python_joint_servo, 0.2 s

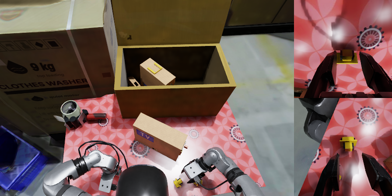R joints -25 -75 40 -3 19 -24 74, 149 -167 51, -31 54 -78, 87 49 -1, 40. L joints -59 76 -69 -26 37 -46 -63, 173 153 23, 1 0 -100, 24 97 0, 39. Camera 3 0 899, 55 1 -83, 0 -100 0
right.servo_j([-0.429, -1.317, 0.697, -0.055, 0.323, -0.414, 1.296])
right.gripper.move(0.040)
left.servo_j([-1.022, 1.322, -1.209, -0.449, 0.652, -0.795, -1.101])
left.gripper.move(0.039)

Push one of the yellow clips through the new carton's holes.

right.gripper.move(0.039)
left.servo_j([-1.013, 1.312, -1.211, -0.443, 0.669, -0.790, -1.092])
left.gripper.move(0.034)
